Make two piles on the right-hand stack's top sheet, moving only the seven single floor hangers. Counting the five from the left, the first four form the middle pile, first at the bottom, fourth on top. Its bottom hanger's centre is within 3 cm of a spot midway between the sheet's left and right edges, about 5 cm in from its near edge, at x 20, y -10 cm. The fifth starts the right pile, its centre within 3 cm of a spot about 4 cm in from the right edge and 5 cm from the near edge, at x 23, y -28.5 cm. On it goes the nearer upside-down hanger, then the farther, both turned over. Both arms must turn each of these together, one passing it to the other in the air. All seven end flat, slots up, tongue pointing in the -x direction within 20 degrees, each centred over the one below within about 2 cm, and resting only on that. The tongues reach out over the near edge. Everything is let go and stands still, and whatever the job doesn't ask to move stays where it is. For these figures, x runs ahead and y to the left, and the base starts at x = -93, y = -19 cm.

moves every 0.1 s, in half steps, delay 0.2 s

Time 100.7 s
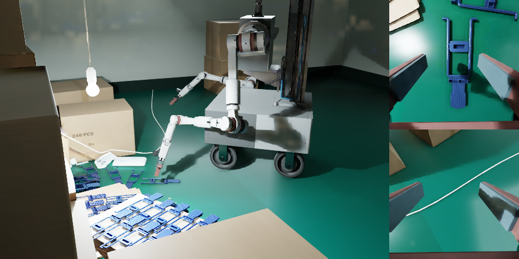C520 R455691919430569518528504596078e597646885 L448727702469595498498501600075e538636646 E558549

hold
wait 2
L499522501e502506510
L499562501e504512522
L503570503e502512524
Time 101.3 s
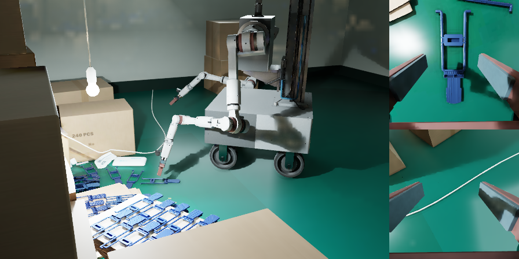C520 R455691919430569518528504596078e597646885 L451729704470595500500500600075e539636646 E558549

L504536501e502506513
L500506500
L500500500
hold
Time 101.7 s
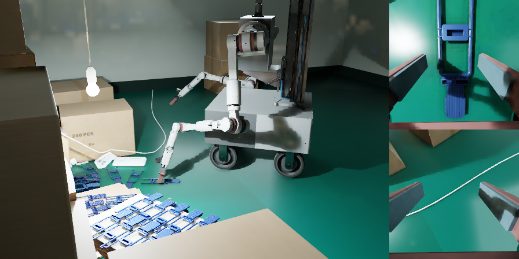C520 R455691919430569518528504596078e597646885 L451738704471596500500500600075e540638649 E558549

hold
L499508504
L496518507
L497514506
L500510503
L500504500500502500468
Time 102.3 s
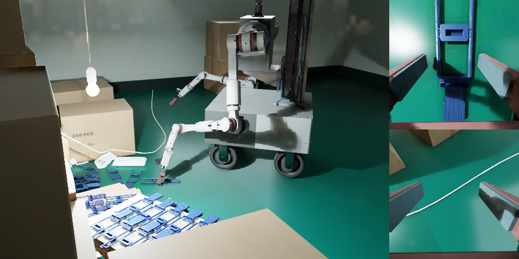C520 R455691919430569518528504596078e597646885 L451740704470596500499500600075e540638651 E558549

L500500500500502500468
L500500500499500501476
L500502500500498500489
L500500500500500500489
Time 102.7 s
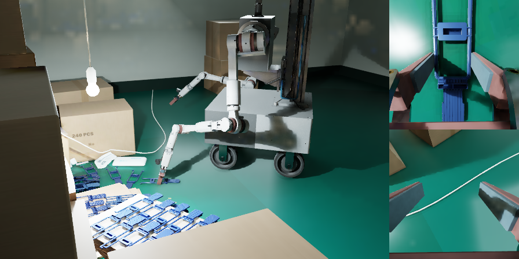C520 R455691919430569518528504596078e597646885 L450741705470595500500500600055e539638651 E558549

L500498500500500500489
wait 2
L500496500
L500492500
L500452500
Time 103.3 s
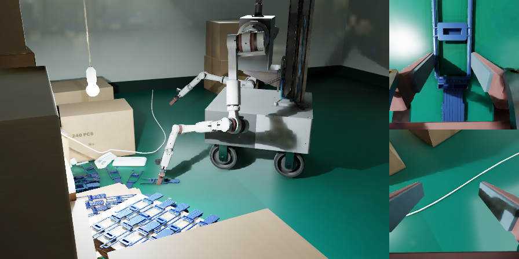C520 R455691919430569518528504596078e597646885 L450741705470595500500500600055e539638651 E558549

L500414500
L499442501
L499484499
hold
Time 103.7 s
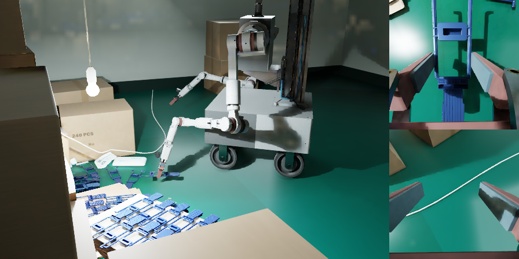C520 R455691919430569518528504596078e597646885 L450730706470595500500500600055e539637648 E558549

hold
hold
L487500493499498501490e493500505
L446498473494494503490e477500514
L399494445493490505490e455500529
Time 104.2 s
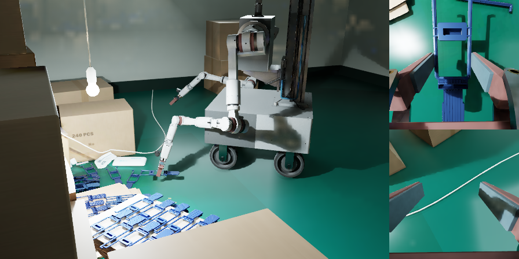C520 R455691919430569518528504596078e597646885 L450729706470595500500500600055e539637648 E558549

L360482425493484507490e437496539
L349476413492478506490e421490547
L350470409494474503490e412482555
L356462417501474501490e408476559
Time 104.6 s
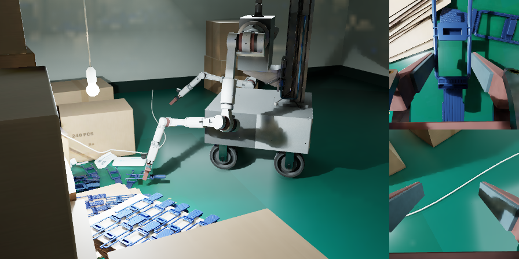C520 R455691919430569518528504596078e597646885 L428728691468594491491506599055e528636654 E558549

L383466433506476500490e413470556
L405468453510478498490e419466553
L428474472510482495490e430464547
L450480487508486497490e446470535
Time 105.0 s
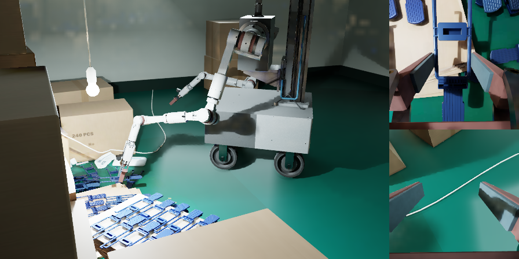C520 R455691919430569518528504596078e597646885 L401722674469594486473505596055e511631665 E558549

L472486498506492500490e471482520
L490494499e490494507
hold
hold
